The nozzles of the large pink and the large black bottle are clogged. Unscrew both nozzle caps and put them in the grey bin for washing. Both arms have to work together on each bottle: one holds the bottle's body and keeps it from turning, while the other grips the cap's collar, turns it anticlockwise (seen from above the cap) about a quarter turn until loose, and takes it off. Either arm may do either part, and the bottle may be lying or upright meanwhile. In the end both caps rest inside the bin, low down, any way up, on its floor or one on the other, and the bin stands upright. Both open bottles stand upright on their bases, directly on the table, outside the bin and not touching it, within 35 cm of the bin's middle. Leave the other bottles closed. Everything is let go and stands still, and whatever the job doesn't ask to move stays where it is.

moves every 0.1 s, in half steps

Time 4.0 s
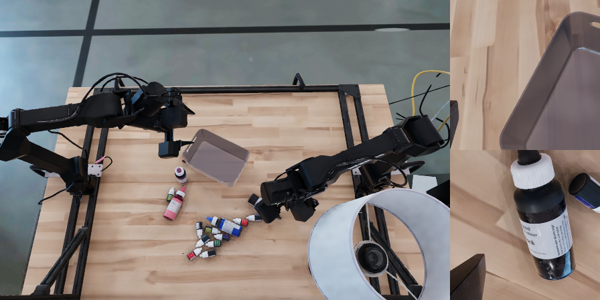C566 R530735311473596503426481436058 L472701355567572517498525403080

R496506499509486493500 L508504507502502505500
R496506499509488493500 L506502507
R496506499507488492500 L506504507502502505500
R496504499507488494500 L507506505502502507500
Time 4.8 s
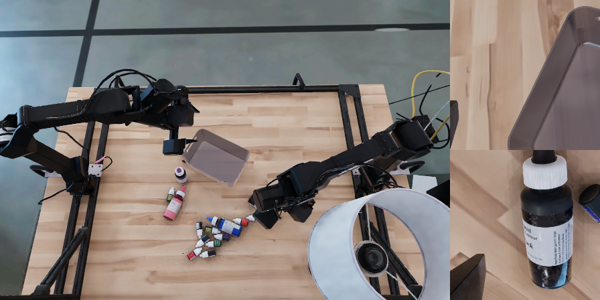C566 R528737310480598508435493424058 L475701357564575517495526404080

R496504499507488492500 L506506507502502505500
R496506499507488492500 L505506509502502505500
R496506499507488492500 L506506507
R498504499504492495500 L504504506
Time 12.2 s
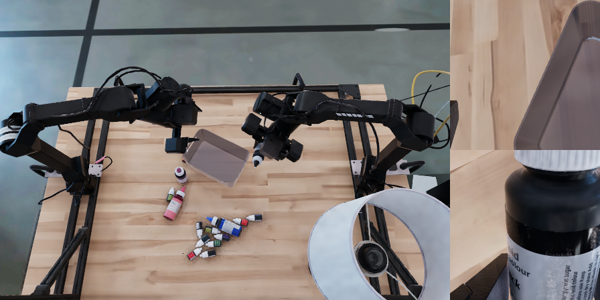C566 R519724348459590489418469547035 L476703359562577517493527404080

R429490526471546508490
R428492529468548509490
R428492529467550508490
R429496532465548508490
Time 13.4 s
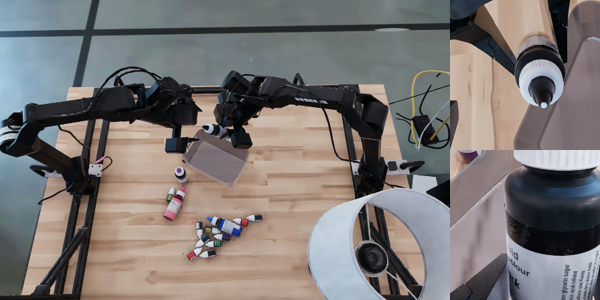C566 R490723362441579484474500597035 L476703359562577517493527404080

hold
hold
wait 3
L514512503499500504500
L525522503
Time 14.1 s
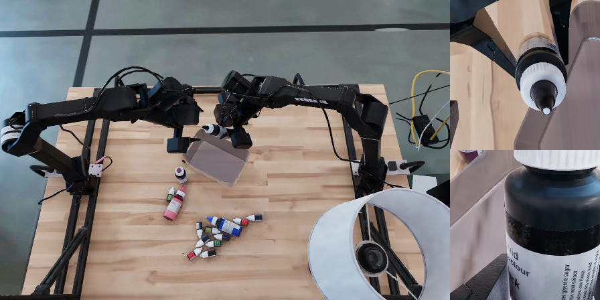C566 R490723362441579484474500596035 L478704359561577517492527404080

L525524503500500504500
L518518503
L514516503499500504500
L512512503
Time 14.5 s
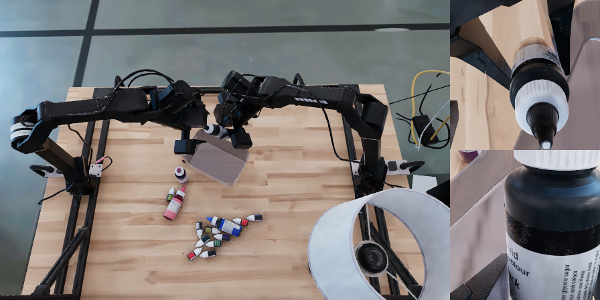C566 R490723362441579484474500596035 L481708359559579516491527404080

L508510501
L506508500
L508508501
L506510502
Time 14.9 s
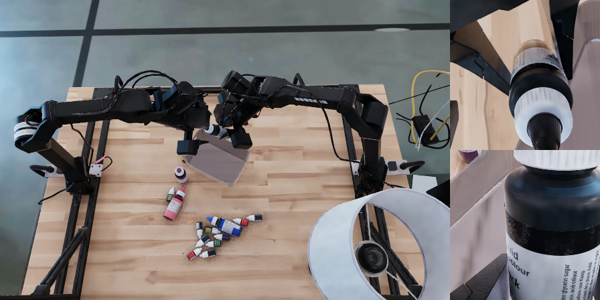C566 R490723362441579484474500596035 L483709360559579516491526404080

L506510502
L506508502
L503504499
hold
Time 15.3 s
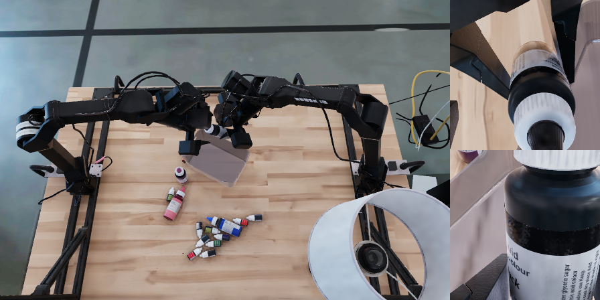C566 R490723362441579484474500596035 L484711360559579516491526404080

hold
hold
hold
L500500500500498500460
L500500500500500500460
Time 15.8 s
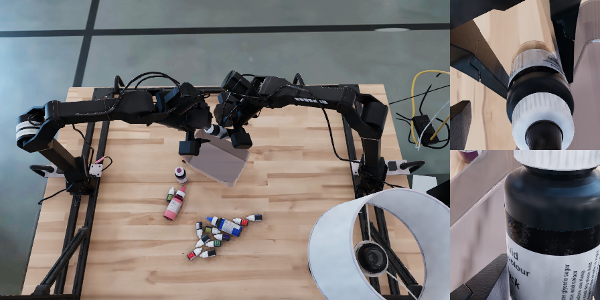C566 R490723362441579484474500596035 L484711360559579516491526404058

L500500500500500500460
L500500500500500500460
L500500500500500500464
L501500498500500500474
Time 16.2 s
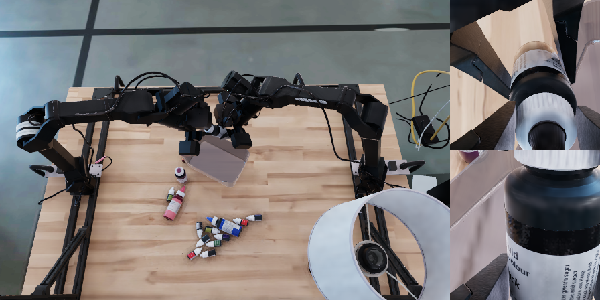C566 R490723362441579484473500596035 L484711360559579516492526404027

L500498500500500500475
L499496502501500498475
L500500500471464491490
L500500500442428483490
L500500500426408479490
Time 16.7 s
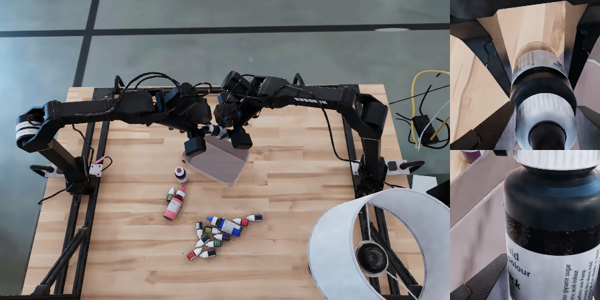C566 R490723361441579483473500596035 L484711360560579517525502403027

L500500500426408479490
L498500499426410481490
L498500499426410481490
L500498500426410479490
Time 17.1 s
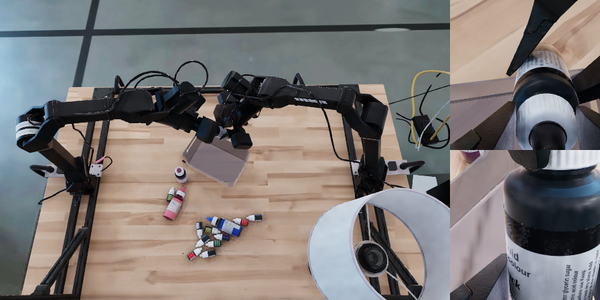C566 R490723362441579483473500596035 L483711360559579516573456449027

L501500498426408479490
L501498498426410479490
L501500498426410479490
L496490499458446487490
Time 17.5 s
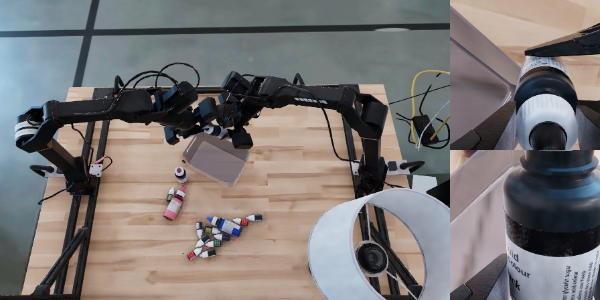C566 R491724362442580483473500596035 L483711360559579517575439524027

R496496499 L491486494486482497490
R496496499 L487474495
L481470493
L487480495
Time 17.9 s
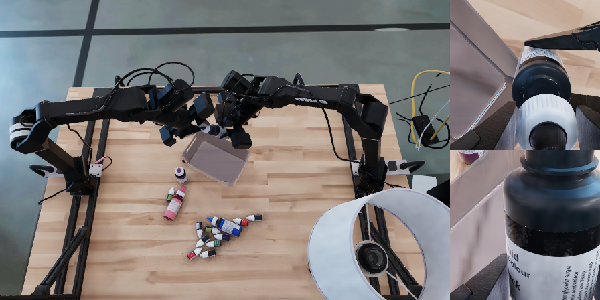C566 R490723362441579484473500596035 L480707359559579516574438527027

L496492499
R502504501
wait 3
R503506510499504508490
R505512521497506514490
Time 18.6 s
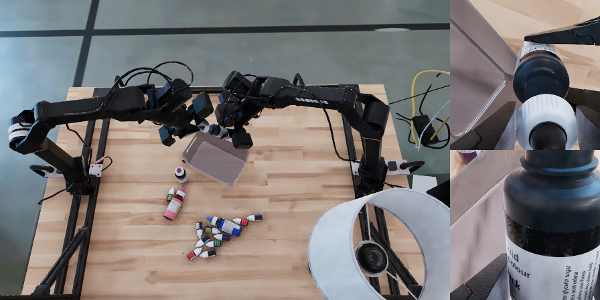C566 R490724363438577484474499597035 L480706358560579516574438527027

R506516528497506518490
R505510526498506516490
R506508522498506516490
R507506524498506516490
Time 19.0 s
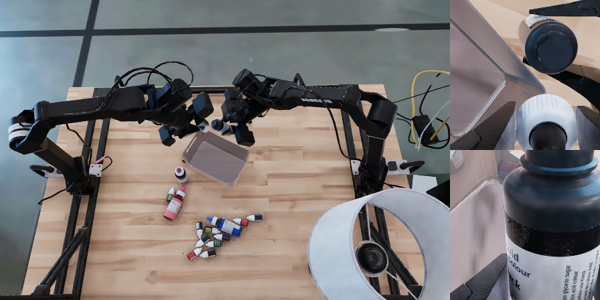C566 R491726368429569486479499598035 L480706358560579516574438527027

R509508527497506518490
R506508528497506518490
R506512524497506518490
R505516521498506516490
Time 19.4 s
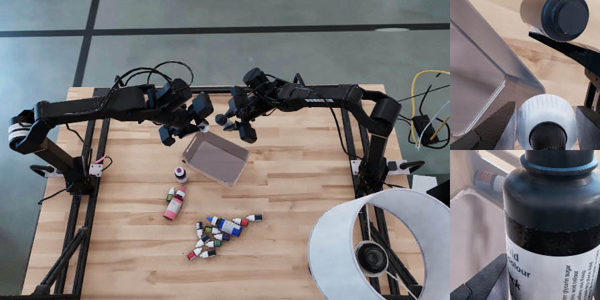C566 R493729373420559488484498599035 L480706358560579516574438527027

R505518521500506517490
R505518519498506516490
R505522519498506516490
R504522517497504518490
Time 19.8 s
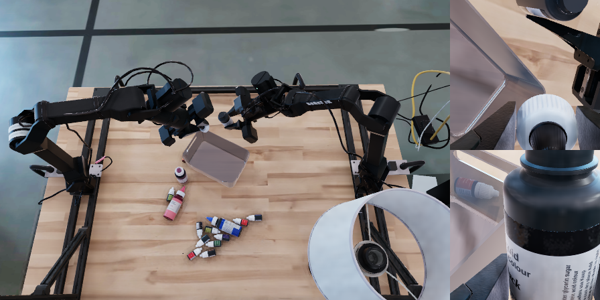C566 R493732377413549491488498599035 L480706358560579516574438527027

R505526515497504518490
R503522514498506516490
R504524512498506516490
R503524510496506516490
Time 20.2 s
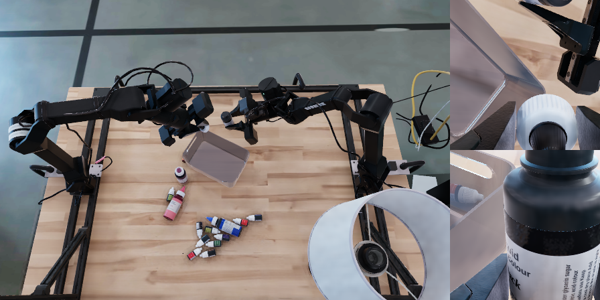C566 R494737379408538494493498600035 L480706358560579516574438527027

R503526508497504514490
R503522508497504514490
R503518508497504512490
R502516505499504508490
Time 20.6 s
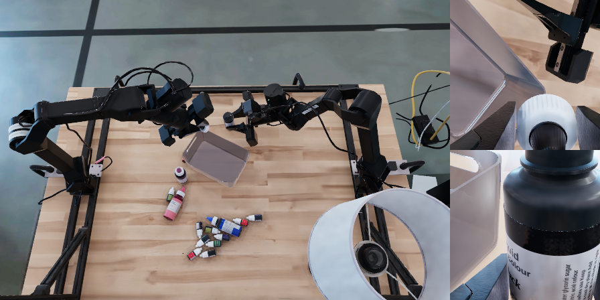C566 R495741381405530496496499600035 L480706358560579516574438527027

R501518503500504506490
R501518503500502506490
R500514500500502506490
R500512500498502506490
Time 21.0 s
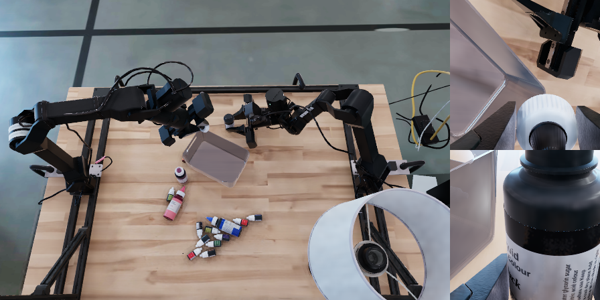C566 R495744381403525498498499600035 L480706358560579516574438527027

R502510501498502506490
R501512503
R502512501499502504490
R500510500
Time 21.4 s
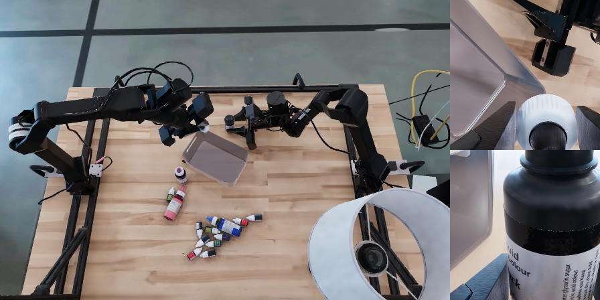C566 R495746381403523499499500600035 L480706358560579516574438527027

R502506501
R499506502
R499508502
R499508502
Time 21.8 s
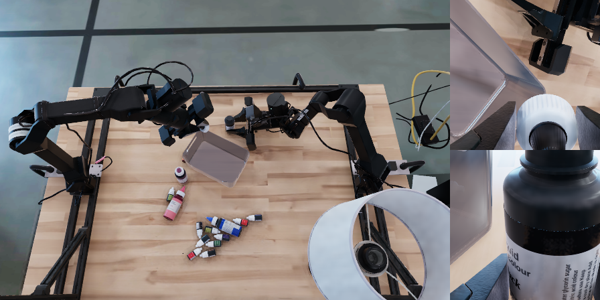C566 R495748381403522499499501600035 L480706358560579516574438527027

R500508500
R500508500
R500510500
R499510502
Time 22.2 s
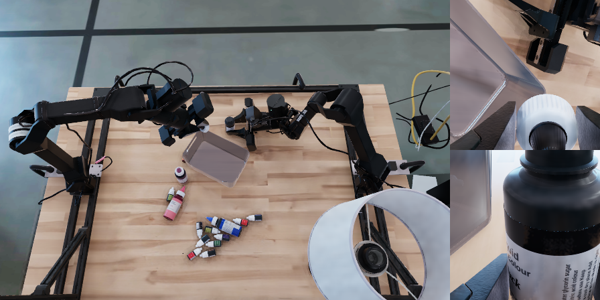C566 R495749381402522499499501600035 L480706358560579516574438527027

R500506500
R500504500
hold
hold
R501504503
R502504501
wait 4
L503506497501504503490
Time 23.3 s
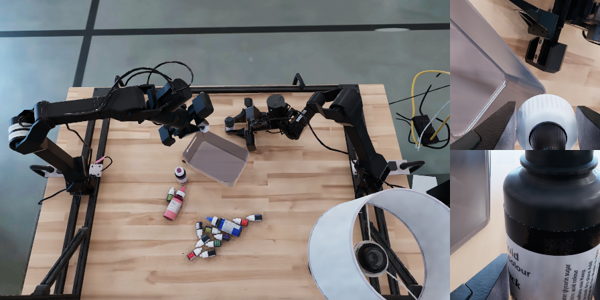C566 R495749382402521499499500600035 L480706358559579516574439527027

L513524494504512510490
L522550487511526522490
L531572482515538532490
L533590477517548539490
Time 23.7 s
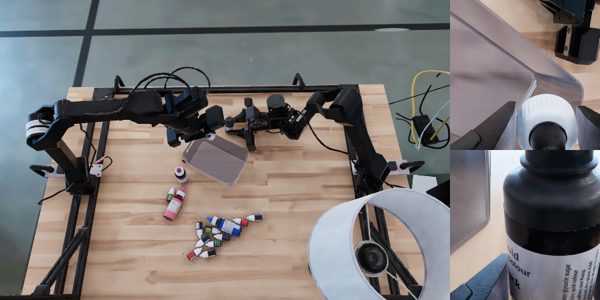C566 R495749382402521499499500600035 L484717356549587511587451507027

L532604469515556543490
L527612465515560545490
L520614465513562542490
L513606468510558539490
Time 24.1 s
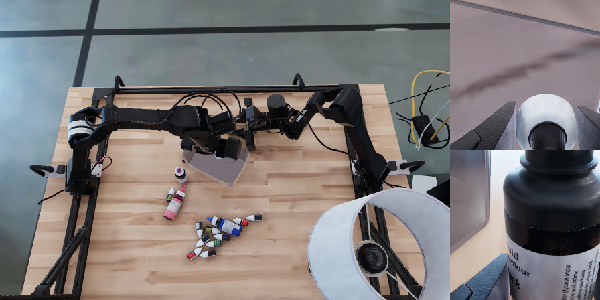C566 R495749382402521499499500600035 L489739349524597504591478465027

L507592471506550533490
L501572477503540525490
L499546487500524515490
L500516496500510504490
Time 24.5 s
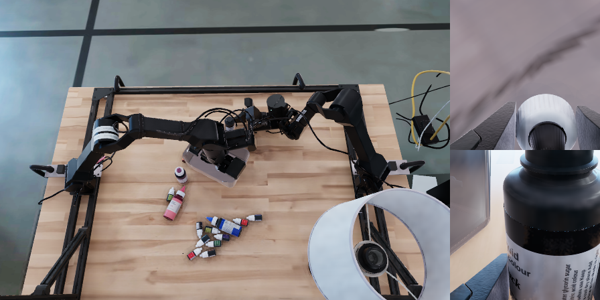C566 R495749382402521499499500600035 L489752345510599501582492444027

hold
hold
hold
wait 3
L500502500500500500518
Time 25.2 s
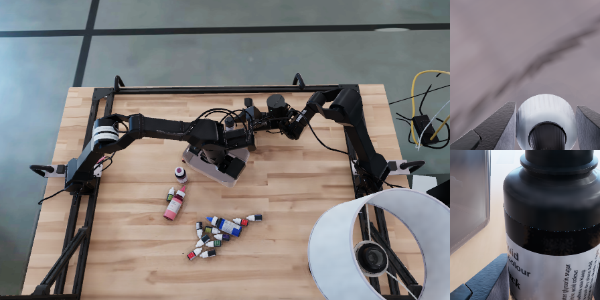C566 R495749382402521499499500600035 L489752345510599501582492444027

L500502500500500500518
L500500500500500500515
hold
hold
